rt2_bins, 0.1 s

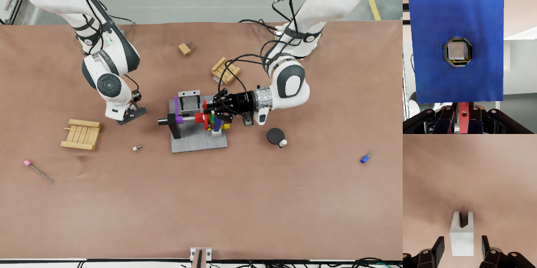R 363 -323 61, -29 -18 -94, 52 -86 0, 56. L 477 34 240, 14 -99 -8, 99 14 2, 17. Camera 827 30 932, -34 -2 -94, 0 100 -2

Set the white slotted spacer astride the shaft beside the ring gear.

0 127 128 126 128 128 128 95 128 128 128 128 128 128 255
